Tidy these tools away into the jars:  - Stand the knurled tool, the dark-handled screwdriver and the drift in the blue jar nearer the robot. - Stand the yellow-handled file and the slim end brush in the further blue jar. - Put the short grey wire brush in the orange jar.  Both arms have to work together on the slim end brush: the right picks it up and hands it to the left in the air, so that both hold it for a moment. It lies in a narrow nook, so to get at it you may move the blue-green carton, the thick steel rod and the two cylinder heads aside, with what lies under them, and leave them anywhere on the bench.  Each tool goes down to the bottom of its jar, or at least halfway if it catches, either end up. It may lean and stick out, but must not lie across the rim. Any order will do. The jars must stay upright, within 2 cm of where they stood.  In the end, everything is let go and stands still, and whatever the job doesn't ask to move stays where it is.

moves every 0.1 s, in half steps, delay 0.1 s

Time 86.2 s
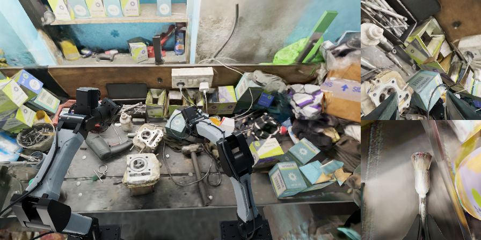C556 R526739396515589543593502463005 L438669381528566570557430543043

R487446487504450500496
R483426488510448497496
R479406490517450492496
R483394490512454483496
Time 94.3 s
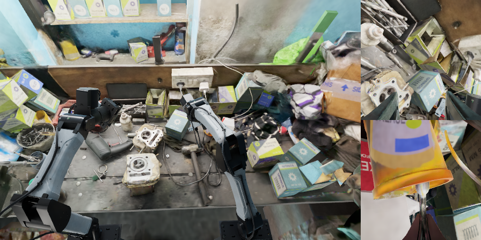C556 R547714400564568536470479593005 L438669381528566570557430543043

R502546498488500497520
R500546498490500497520
R500544498490500497514
R502544496490500497500
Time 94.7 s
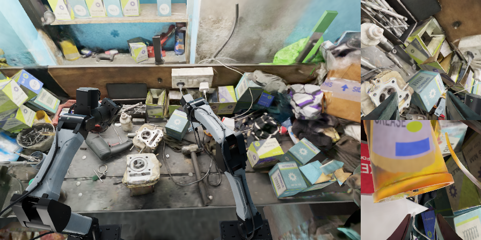C556 R547714400564568536470479593023 L438669381528566570557430543043

R502538498490500497500
R502526498494500497500
R500512500
hold
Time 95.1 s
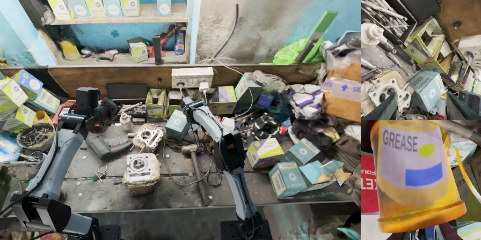C556 R547720399566568533470484594023 L438669381528566570557430543043

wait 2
R496466502506500503500
R494434501511500507500
R492430501511500507500
R492430501512500505500
R488436497510500505500
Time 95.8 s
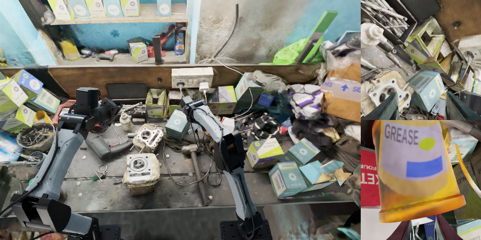C556 R547718399566568532470484594023 L438669381528566570557430543043

R486444497507500507500
R478448498511502511500
R472452499512504515500
R466454498516506518500
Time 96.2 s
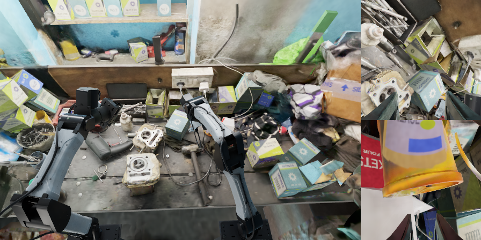C556 R547713398565569531471485594023 L438669381528566570557430543043

R458458500518506520500
R450462497520508522540
R446460496521510526540
R442456496525516533540
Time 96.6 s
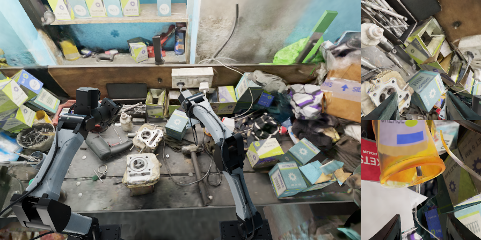C556 R543708398561572533476477594053 L438669381528566570557430543043

R442452496528520537536
R442454496532524540525
R442456494532526542508
R445456490532528542500
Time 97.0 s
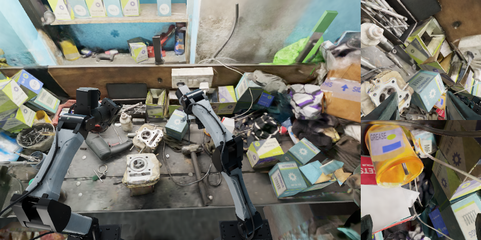C556 R536701398552576538489462592097 L438669381528566570557430543043

R447454490534530544500
R451460489532530544500
R455456487532532544500
R457450485532534544500
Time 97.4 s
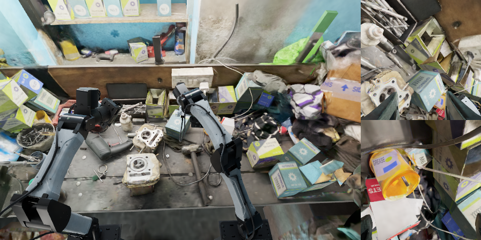C556 R530700398544580541510451586098 L438669381528566570557430543043

R459446484532534544500
R459444486531534546500
R459444486531536546500
R461448486529536545500
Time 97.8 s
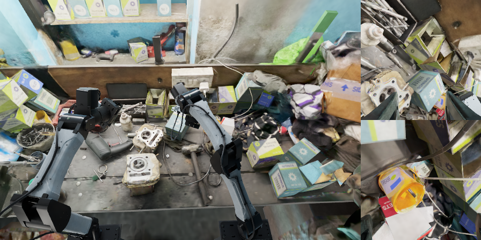C556 R526699398538582543532445577098 L438669381528566570557430543043

R461452488530536543500
R461454488530536543500
R463452488530536543500
R463452488529538545500
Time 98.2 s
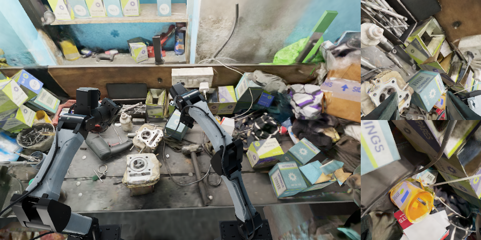C556 R522698398533583546551444565098 L438669381528566570557430543043

R465452486527538545500
R467454488527538545500
R467454488528538543500
R469456489526538543500
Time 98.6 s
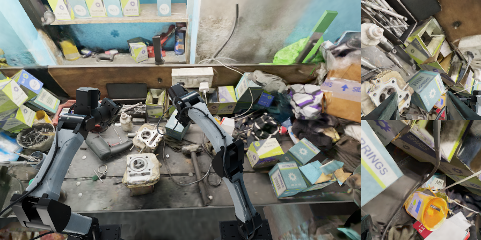C556 R518698399526582550573449545098 L438669381528566570557430543043

R469454489526538543500
R469454489528538543500
R471454489528538543500
R471454487528538543500
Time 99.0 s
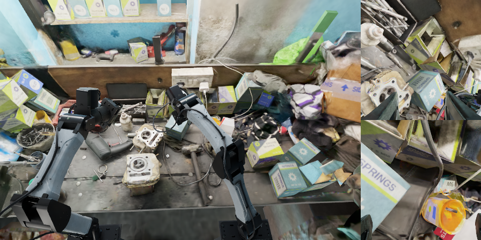C556 R515699399523581553586457528098 L438669381528566570557430543043

R473454489528540543500
R475456489526540543500
R477456492528540543500
R479456492528540543500
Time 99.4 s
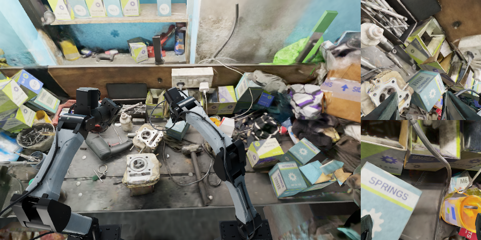C556 R511700400520580557595471507098 L438669381528566570557430543043

R481456490528540543500
R481456490528540543500
R483456490528540541500
R483458492528538541500
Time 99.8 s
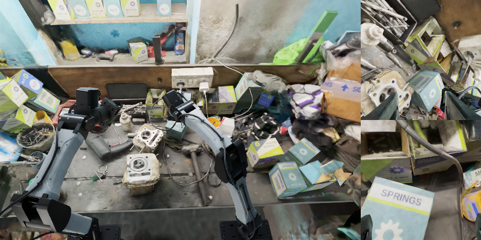C556 R508702400516577562598492485098 L438669381528566570557430543043

R485460492526536539500
R489456491521528530500
R491456491519524526500
R489456493520520524500
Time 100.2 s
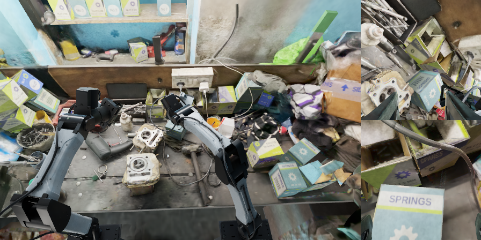C556 R506704401515575565595508470098 L438669381528566570557430543043

R489460493520520522500
R491458493518516520500
R493452491515512514500
R495448491513508509500
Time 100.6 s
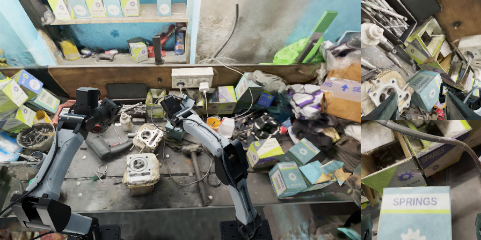C556 R505706401514573567591516463098 L438669381528566570557430543043

R495444491513506507500
R495444491513504507500
R495444491512502505500
R497452492510502505500
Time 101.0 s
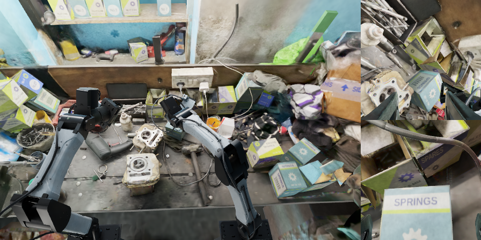C556 R505704401514572568590519461098 L438669381528566570557430543043

R498470496508502503500
R500490500
hold
R500504500
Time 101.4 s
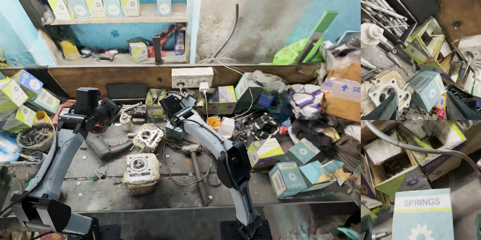C556 R504699400514569571589522461098 L438669381528566570557430543043

R498504500
R498506500
R500504500
R500506500
R500504500
R500504500
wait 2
R496510502500500502500
R494514503502502504500
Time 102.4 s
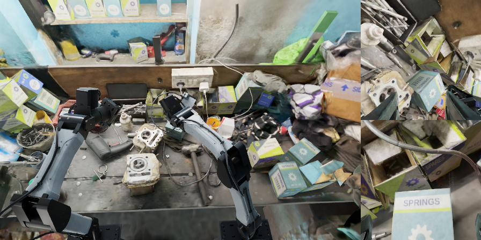C556 R504699400514569571589522461098 L438669381528566570557430543043

R494520503
R494518501500502504500
R496520502
R496524502496502500500
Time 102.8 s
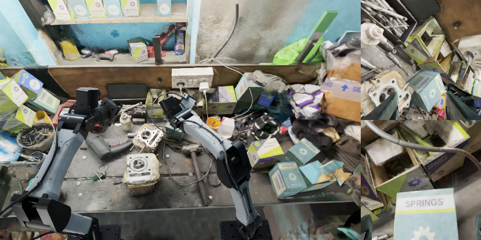C556 R504700401513568572589525461098 L438669381528566570557430543043

R498526500
R498524502
R498524500
R498524500
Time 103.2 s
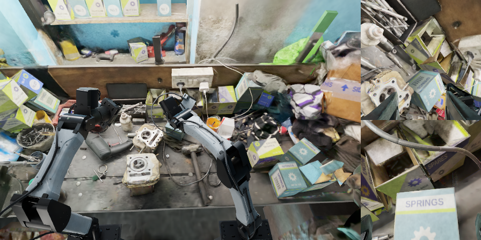C556 R504701401513568572588526460098 L438669381528566570557430543043

R498524500
R498524500
R498524500
R498522500
R498522502
R498518500
R498508500
hold
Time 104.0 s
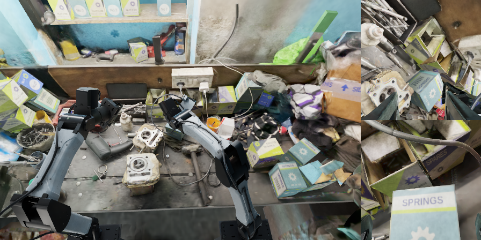C556 R503704401514569571588524460098 L438669381528566570557430543043

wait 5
R500496502
R500496502
R500496502
R500496502
R500496502
hold
hold
hold
hold
R494516495
R487534489
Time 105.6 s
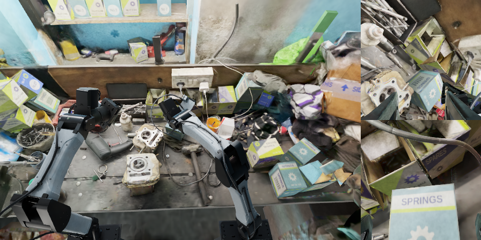C556 R503704401514569571588524460098 L438669381528566570557430543043

R489552487
R498566484
R501560490496502496500
R503558494496504496500
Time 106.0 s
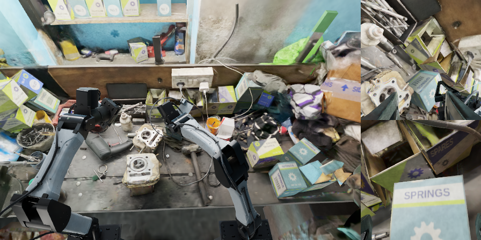C556 R501708400512568572588526461098 L438669381528566570557430543043

R490546499496502496500
R484536502496502496500
R486522503
R490514503496502485500
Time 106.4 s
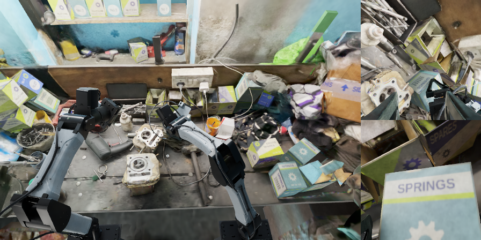C556 R499715401513570570588524460098 L438669381528566570557430543043

R494512503492502479500
R494514503492502477500
R496518502494500477500
R496518502496500479500
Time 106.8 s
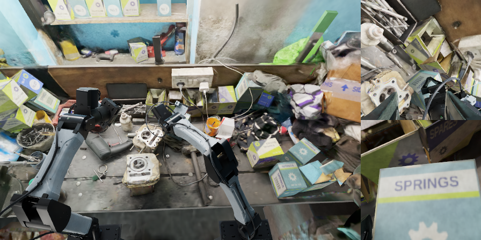C556 R499717401521573566590512458098 L438669381528566570557430543043

R498518500496500477500
R498520500494498477500
R498514500496498483500
R500506502499498490500
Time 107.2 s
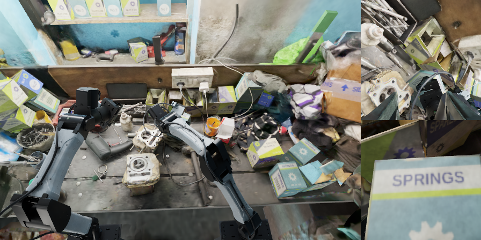C556 R499720401528573563590502457098 L438669381528566570557430543043

R500500502501500494500
hold
hold
hold
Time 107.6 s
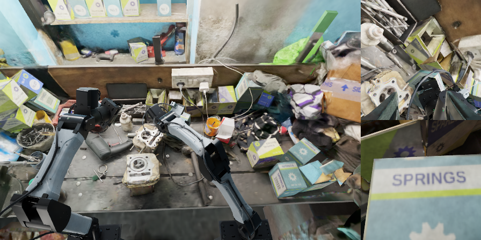C556 R498720401530573562591499458098 L438669381528566570557430543043

hold
hold
hold
hold
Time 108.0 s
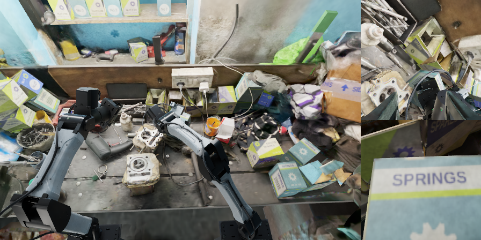C556 R499721401531572562590498457098 L438669381528566570557430543043

R500500498500512500493
R502500498500526500493
R498502502504526502482
R493504505509518509486
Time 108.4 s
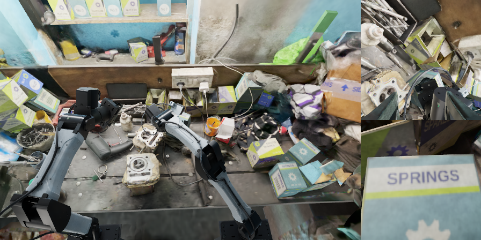C556 R499720400537572558588492453089 L438669381528566570557430543043

R495502506509512509492
R500502504507508509495
R500502504505506507495
R502502504503506506495
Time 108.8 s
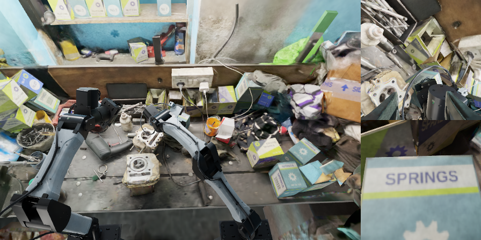C556 R498720400539571559586494450082 L438669381528566570557430543043

R502492502506506517506
R498480502511504525500
R500468496508502521500
R503456490502502516500
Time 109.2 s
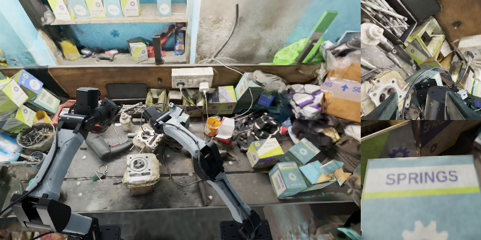C556 R498720400537569562586500449082 L438669381528566570557430543043

R503456492499502512500
R503458492499500512500
R500456496503500512500
R502458498503500510500
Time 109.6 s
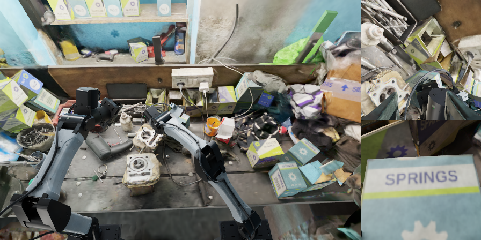C556 R498720399536571561585501448081 L438669381528566570557430543043

R502458498503500510500
R502458498503500508500
R504462498503500506500
R506472501
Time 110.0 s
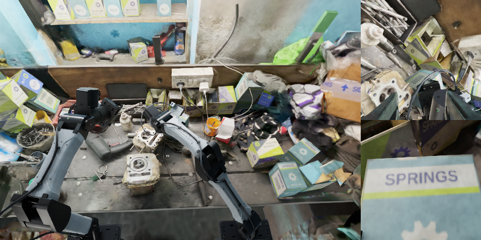C556 R497719399534571561585504448081 L438669381528566570557430543043

R508488501
R508502501
R508510501
R506510501
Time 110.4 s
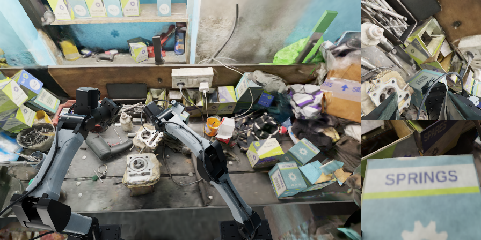C556 R497714399532571563585508448081 L438669381528566570557430543043

R504506500
R502504500
R502504500
R502504500
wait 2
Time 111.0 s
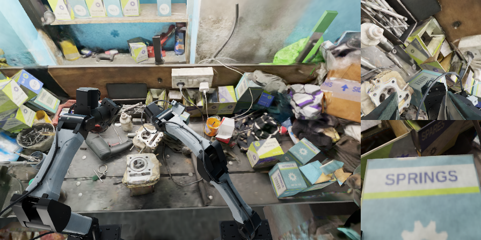C556 R498715399532571562585507448081 L438669381528566570557430543043

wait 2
R498498504
R493496507502500502500
R495462506506500505500
R498432502508500505500
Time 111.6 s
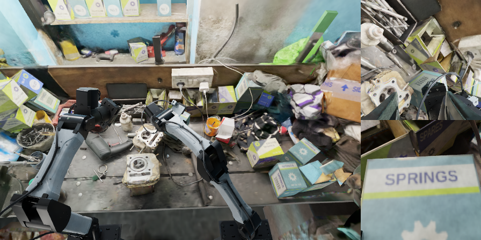C556 R498714399533571562585506448081 L438669381528566570557430543043

R505414492506498505500
R505404488510498505500
R508414477506494503500
R509410471506492501500
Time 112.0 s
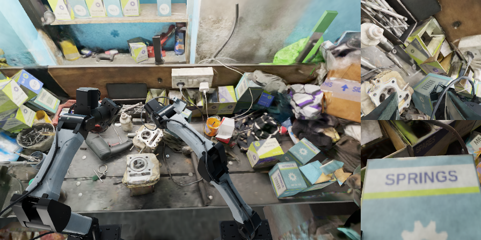C556 R500707397534571561585505448081 L438669381528566570557430543043

R511412451504484498500
R513426435499480494500
R504448420495472491500
R489462412493466491500
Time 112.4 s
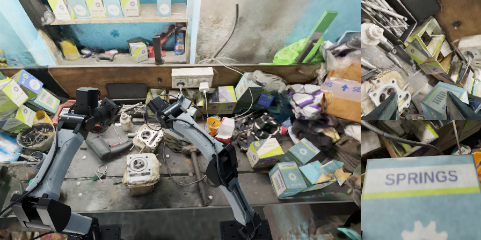C556 R505694390532570563588503452081 L438669381528566570557430543043

R485476418493466493500
R481490417492466495500
R479500413492464497500
R477506411490462499500
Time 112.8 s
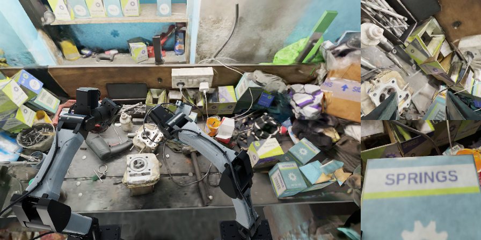C556 R506691377526570566594497466081 L438669381528566570557430543043

R475510409492460501500
R475516409492458501500
R477518415492460501500
R474528419492460501500
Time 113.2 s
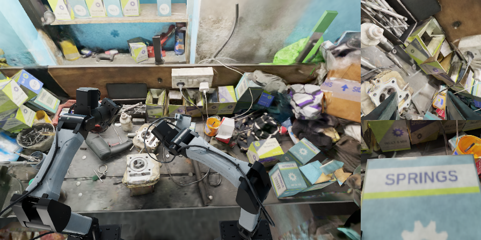C556 R505692365516571568598496481081 L438669381528566570557430543043

R476538419494460501500
R478542423492462499500
R481556436494466499500
R481566452496470502500
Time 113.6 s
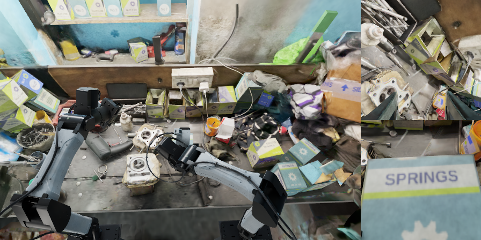C556 R504698352503572569600496500081 L438669381528566570557430543043

R486566458494476499500
R487562468494480497500
R484550478496484502500
R484544484498488502500
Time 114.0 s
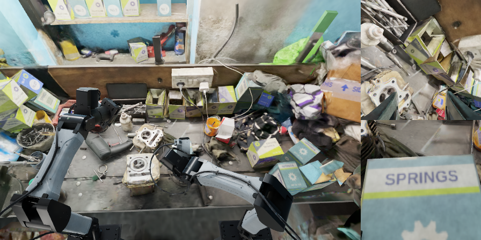C556 R504709348498572569599495509081 L438669381528566570557430543043

R485534486496490502500
R483530488496490504500
R483536488496492502500
R483542486494492501500
